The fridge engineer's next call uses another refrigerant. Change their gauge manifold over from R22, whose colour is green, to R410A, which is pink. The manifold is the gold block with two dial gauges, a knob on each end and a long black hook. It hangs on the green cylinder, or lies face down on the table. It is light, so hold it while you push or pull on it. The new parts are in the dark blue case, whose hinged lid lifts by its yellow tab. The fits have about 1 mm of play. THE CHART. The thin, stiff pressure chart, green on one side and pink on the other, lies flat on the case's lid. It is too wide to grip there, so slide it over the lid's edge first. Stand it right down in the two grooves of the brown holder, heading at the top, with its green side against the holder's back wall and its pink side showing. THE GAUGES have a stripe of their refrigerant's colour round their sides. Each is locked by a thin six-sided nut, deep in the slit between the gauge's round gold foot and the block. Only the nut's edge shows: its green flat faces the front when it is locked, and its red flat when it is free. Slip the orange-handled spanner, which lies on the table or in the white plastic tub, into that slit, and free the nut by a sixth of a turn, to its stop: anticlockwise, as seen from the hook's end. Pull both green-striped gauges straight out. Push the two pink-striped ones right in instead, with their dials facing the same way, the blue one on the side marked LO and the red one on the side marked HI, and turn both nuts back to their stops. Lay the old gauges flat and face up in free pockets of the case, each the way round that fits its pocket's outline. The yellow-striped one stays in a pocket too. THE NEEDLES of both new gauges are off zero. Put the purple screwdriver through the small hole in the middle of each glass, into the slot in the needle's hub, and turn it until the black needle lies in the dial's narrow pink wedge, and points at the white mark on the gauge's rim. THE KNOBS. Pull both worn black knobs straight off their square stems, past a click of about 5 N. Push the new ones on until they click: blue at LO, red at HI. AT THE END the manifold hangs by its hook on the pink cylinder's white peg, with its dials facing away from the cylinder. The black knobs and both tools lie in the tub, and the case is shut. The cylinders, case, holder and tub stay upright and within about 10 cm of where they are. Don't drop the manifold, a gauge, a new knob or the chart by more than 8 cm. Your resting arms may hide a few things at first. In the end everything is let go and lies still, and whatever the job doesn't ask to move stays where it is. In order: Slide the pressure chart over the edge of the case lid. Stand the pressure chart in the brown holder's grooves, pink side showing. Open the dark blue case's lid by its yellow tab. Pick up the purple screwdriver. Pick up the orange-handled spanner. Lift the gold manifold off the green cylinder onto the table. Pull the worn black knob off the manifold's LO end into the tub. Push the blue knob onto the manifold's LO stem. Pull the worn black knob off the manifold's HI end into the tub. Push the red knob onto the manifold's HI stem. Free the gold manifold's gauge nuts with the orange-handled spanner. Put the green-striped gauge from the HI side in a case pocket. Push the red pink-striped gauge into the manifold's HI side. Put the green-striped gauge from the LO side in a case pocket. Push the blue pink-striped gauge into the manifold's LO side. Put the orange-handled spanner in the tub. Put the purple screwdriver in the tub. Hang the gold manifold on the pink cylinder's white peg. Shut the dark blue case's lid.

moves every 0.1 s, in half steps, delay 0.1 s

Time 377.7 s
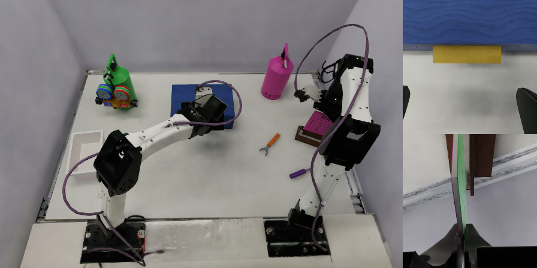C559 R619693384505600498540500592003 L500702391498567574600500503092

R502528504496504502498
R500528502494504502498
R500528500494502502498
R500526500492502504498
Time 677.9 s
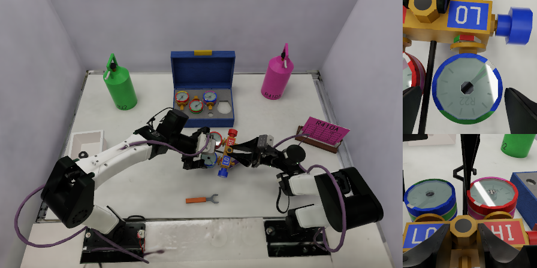C559 R523693353403492525526482595022 L507698349583556497483519403071

L510510495
L508508494496500500460
L504502496498500500460
L502498498500500500460
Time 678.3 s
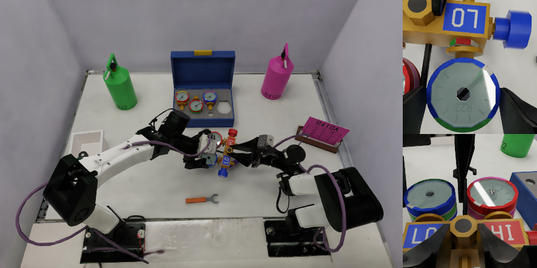C559 R523693353403492525526483595022 L508699349583555495483517403059

L502498498502502500460
L502498498502502500460
L502498498502502500460
hold
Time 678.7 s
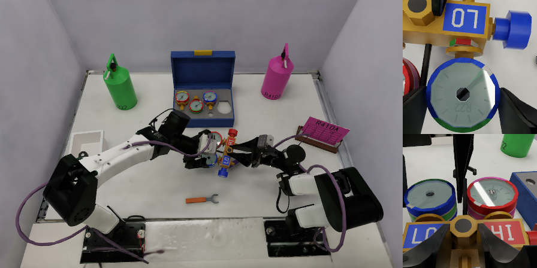C559 R523693353403492525526483595022 L508699349583555495483517403058

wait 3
L494502498501508516490
L488506497502514532490
L492498502504510530490
L496494506507506520490
L490496501506500506490
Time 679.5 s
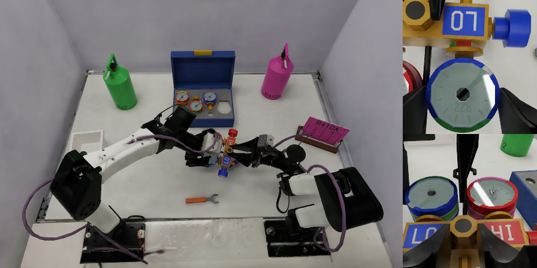C559 R523693353404492525526483595022 L508698349577563493478516404058

L488498501502498496490
L482502501498502496490
L474506501496506498490
L472502504498506504490
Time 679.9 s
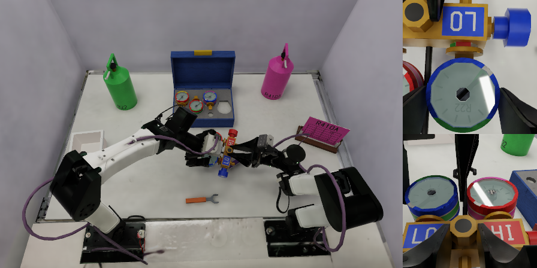C559 R523693353404492525526483595022 L508699349577563493477518404058

L472500506497504510490
L472498504498500508490
L470496504498494504490
L462498504496496502490
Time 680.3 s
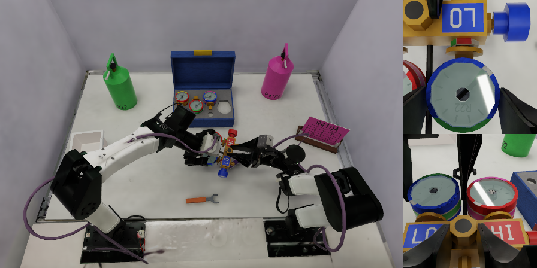C559 R523693353403492525526483595022 L508698349577564491474519405058

L454498504496498502490
L448496507
L445494511498496502490
L454496508
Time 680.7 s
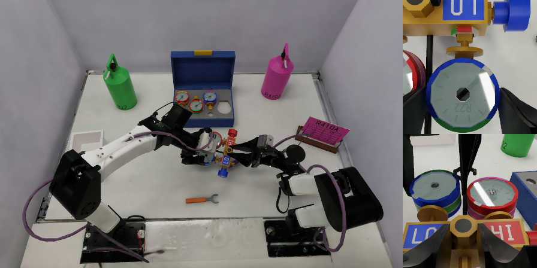C559 R523693353403492525526483595022 L505698350577563490474517405058

L464494502
L474494497
L480490497
L480488499
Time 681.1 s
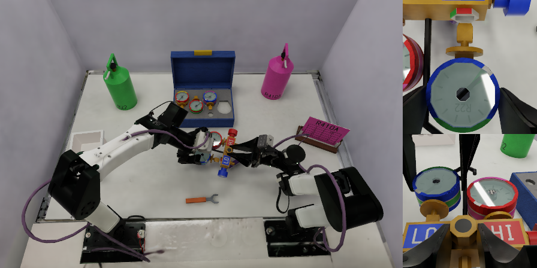C559 R523692353404492525526482595022 L502699351576564491475516405058

L480488499
L482490499
L488494499
L496500498
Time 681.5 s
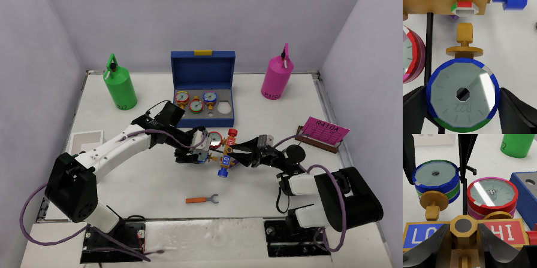C559 R523692353404492525526482595022 L500697351577564492476518405058

hold
hold
hold
hold
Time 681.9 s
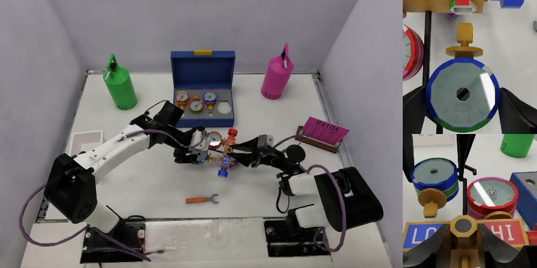C559 R523692353404492525526482595022 L499697351577564492476517405058

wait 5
L492462492494496506490
L481422481489492513490
L491376510491476518490
L502350538497460520490
L512388569497438522490
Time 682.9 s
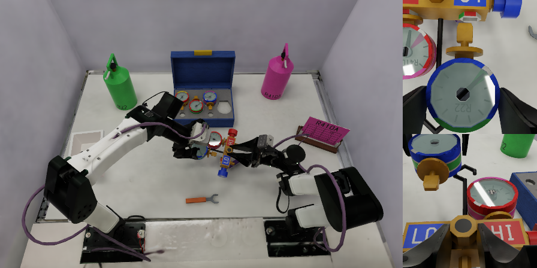C559 R523692353404492525526482595022 L500684352576564494479516404058

L519444585491424526490
L519496597487414527490
L522510607489408523490
L524506611497404512490
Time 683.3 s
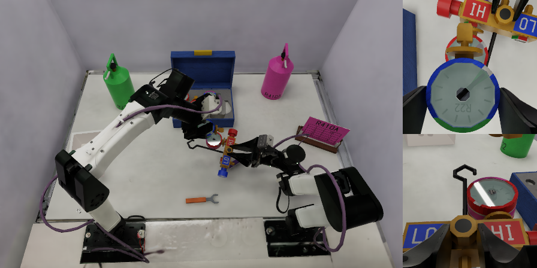C559 R523692353404492525526482595022 L505672364570571513505514401058

L526496612504404500490
L528492612511404489490
L534486618517404481490
L536490618521404475490
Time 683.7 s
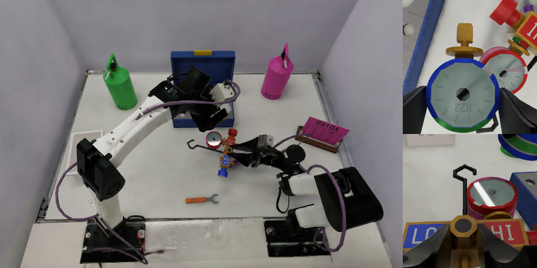C559 R523692353404492525526482595022 L509677376555576535542511410058

L540492618523404473490
L540496616526404469490
L538498616526404465490
L538502616530404462490
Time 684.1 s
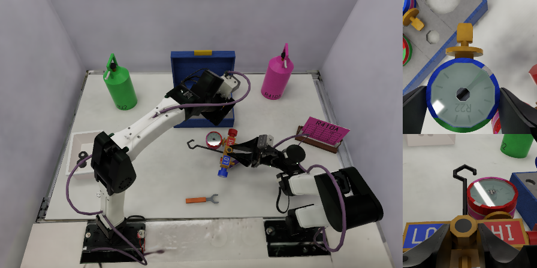C559 R523692353403492525526482595022 L514684389541572556573511432058

L536500616532406458490
L538502614537408454490
L536502612541410448490
L536508606543414446490
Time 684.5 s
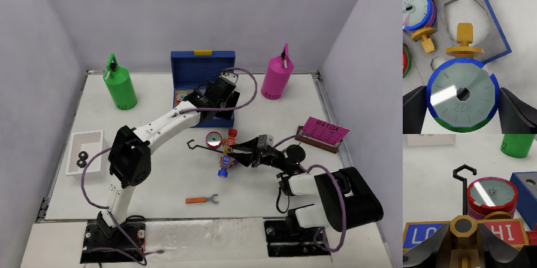C559 R523692353403492525526482595022 L518694402524564573593505464058

L535510602543420446490
L529512588536438456490
L524510575532454466490
L513504553525468477490
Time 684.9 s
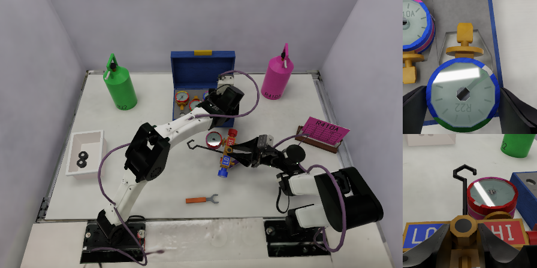C559 R523693353403492525526483595022 L523706412510555583599493492058

L506500538523476483490
L503486528521482487490
L497486522517484491490
L493486518514484495490
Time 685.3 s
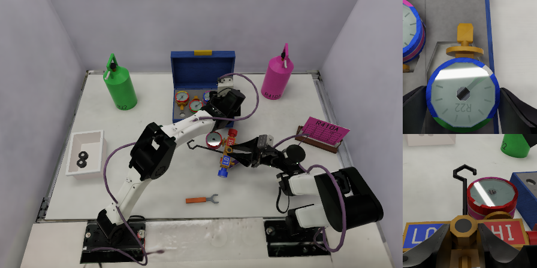C559 R523693353403492525526483595022 L525709415510551586599487497058

L493488516512484497490
L493488516512484497490
L493488516512484497490
L491488516512486497490
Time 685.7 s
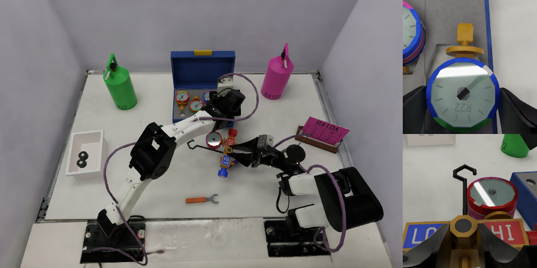C559 R523693353403492525526483595022 L525709416509549586599486498058

L491488512508488498490
L494490508506492498490
L496490504504496500490
L500490502
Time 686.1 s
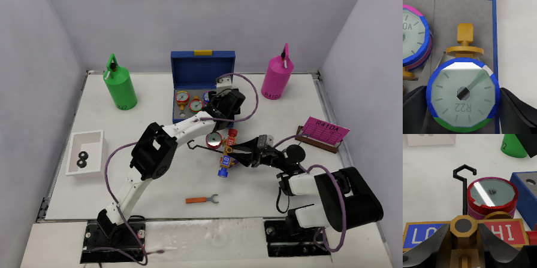C559 R523693353403492525526483595022 L523709418504546588599486503058

L502492500
L502494498
L502494498
L504496498
L504496498
L502496498
L504496498
L502496498
L504496498
L502496498
L502496500
L502496500
L504494504504500498490
L506494508508500496490
L504500508508500496490
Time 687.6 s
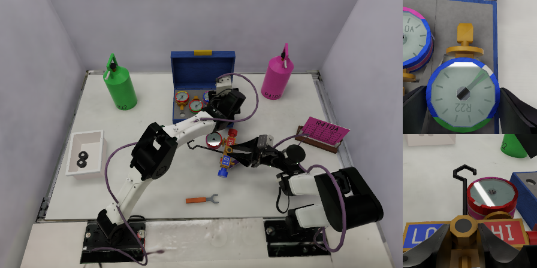C559 R523693353403492525526483595022 L524708418504545589599485503058

L502512504504500500490
L494528498
L492536494496500506490
L488540491496500508490
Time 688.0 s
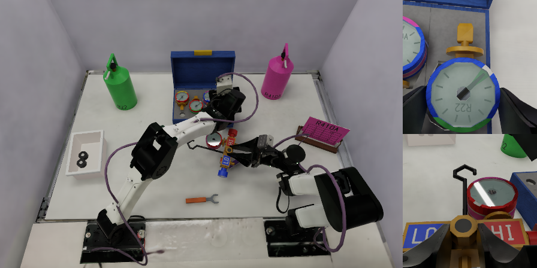C559 R523693353403492525526483595022 L525707419505542590598483502058

L488534491496500508490
L487534489494500508490
L485530487491500510490
L485528487489500513490
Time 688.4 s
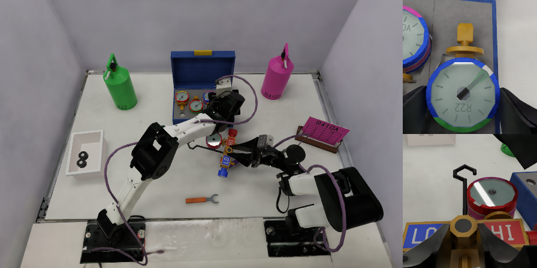C559 R523693353403492525526483595022 L524710418505544590599485502058

L483532485485500517490
L481534483481500521490
L483536483477500525490
L491536489479502523490
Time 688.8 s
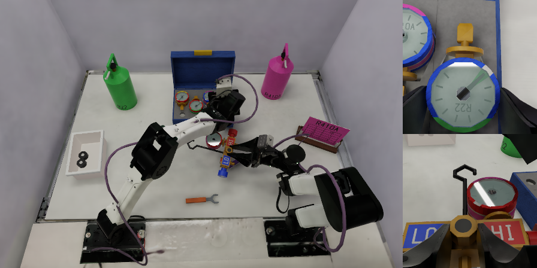C559 R523693353403492525526483595022 L523709418503546589599487503058

L494538494481502519490
L494538494483500517490
L494534496485500513490
L494532496489500511490
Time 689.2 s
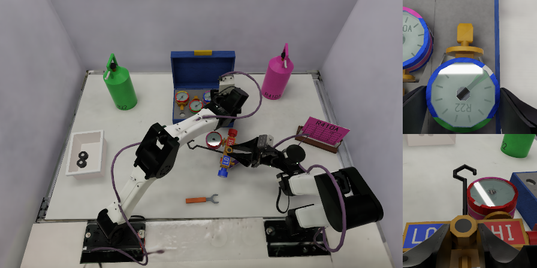C559 R523693353403492525526483595022 L524709418501550587600492503058

L490532493489500509490
L490532493491500510490
L490530493492500508490
L492528496492500508490
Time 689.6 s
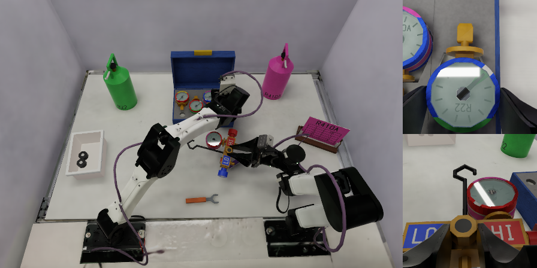C559 R523693353403492525526483595022 L524710418501551586600494503058

L492528496494500508490
L492526496494500506490
L492526496494500506490
L492526494494500506490
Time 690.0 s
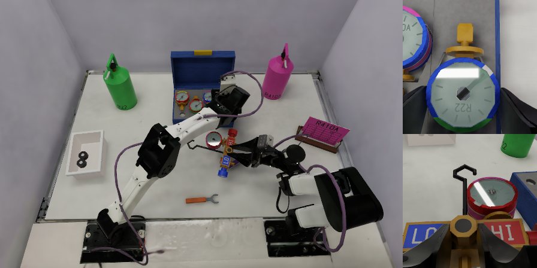C559 R523693353403492525526483595022 L524710418500552586600494503058

L492524494494500506490
L492524494494500506490
L492524494494500506490
L494524494494500506490
L494524494494500506490
L494524494494500506490
L494522494496500506490
L494522494496500504490
L494522494496500504490
L492522496496500504490
L494522494496500504490
L494520494
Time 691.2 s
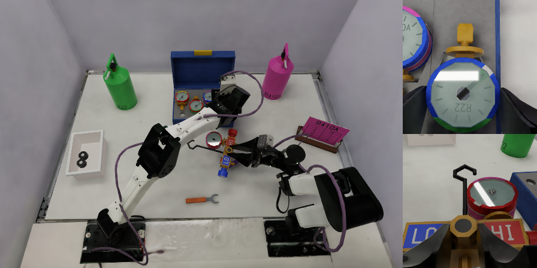C559 R523693353403492525526483595022 L524710418500552586600494503058

L496518494
L496518496
L496518494
L496518494
L496518494
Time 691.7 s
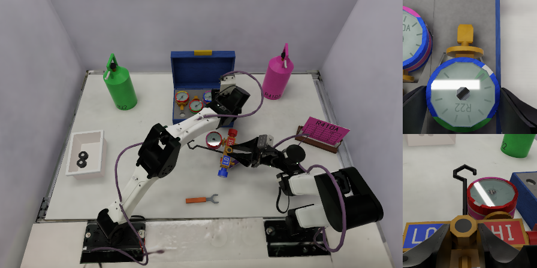C559 R523693353403492525526483595022 L524710418500551586600494503058

L496516494496500504490
L496516494496500504490
L496516494496502504490
L494516496496500504490
L494516494496500504490
L496516494496502504490
L492508500508498500490
L490498503520496497490
L490498497516496499490
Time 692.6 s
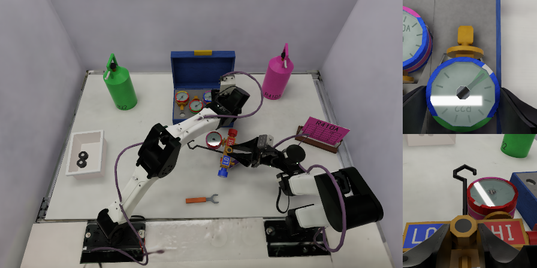C559 R523693353403492525526483595022 L524711419500550587600493504058

L492500494508500502490
L493508488497502510490
L491512483493502512490
L491512485493504512490
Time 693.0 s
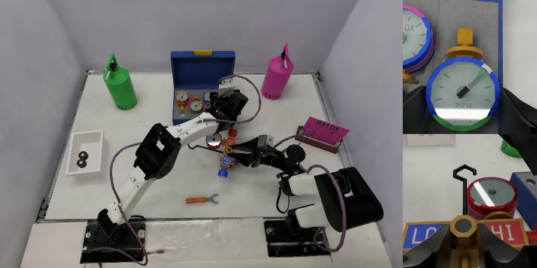C559 R523693353403492525526483595022 L523711419499545589599490506058

L495512490491504514490
L496510496491504516490
L498510496489504515490
L496510496491504514490
L496510496493504510490
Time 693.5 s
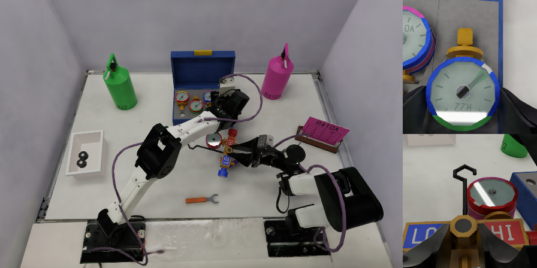C559 R523693353403492525526483595022 L524711419498546589600493506058

L496512496496504508490
L496510496496504508490
L496510496496504508490
L496510496495504510490
L496510496495504510490
L496510494496504508490
L496510496496504508490
L496510496496504508490
L496512496496504508490
L496510496496504508490
L496510496496504508490
L496510498500504506490
L496510504504506504490
L494512502504506506490
L498500504506506506490
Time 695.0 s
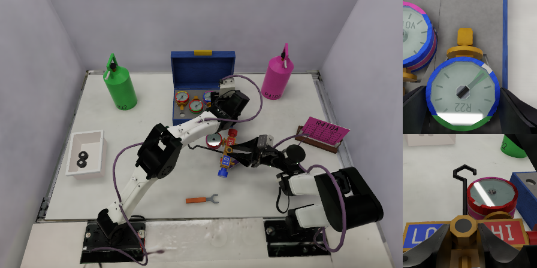C559 R523693353403492525526483595022 L523713418497546589600496505058

L500496504504504504490
L500498504504502504490
L498500502506502504490
L498504498506502506490
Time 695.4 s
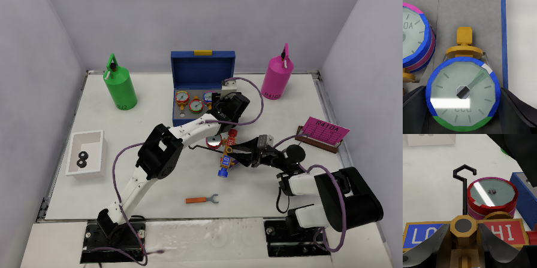C559 R523693353403492525526483595022 L523713418497544590600499504058

L500506496504502506490
L504504498
L502506498
L502506498
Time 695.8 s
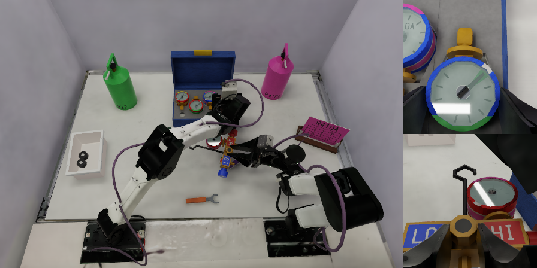C559 R523693353403492525526483595022 L523713418496542591600499504058

L500506500
L500506500
L500506500
L500506500
L500506500
L500506500
L500506500
L502506500
L500506500
L500506500
L500506500
L500508498498502504514
L498510496496502506514
L496490492496502508514
L491470489494502508500
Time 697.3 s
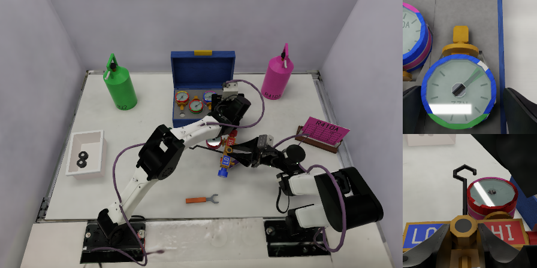C559 R523693353403492525526483595022 L524713418497542591600500503069

L499448488494506504500
L509426486496510500500
L500410498496528500500
L491394510498546498500
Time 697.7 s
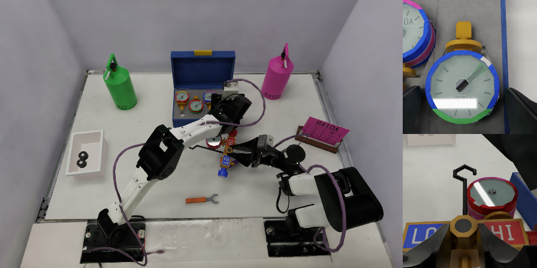C559 R523693353403492525526483595022 L524713417497545589600504502071

L473394519494566498500
L456392530496574496500
L452404539498578494500
L441412547502578494500
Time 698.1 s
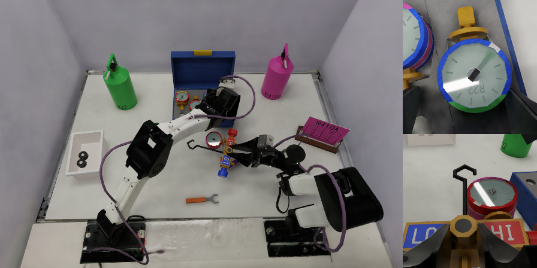C559 R523693353403492525526483595022 L520714415521558579596503472072

L422420564506568494500
L401430585510556497500
L403432591518530497500
L405434597526506501500
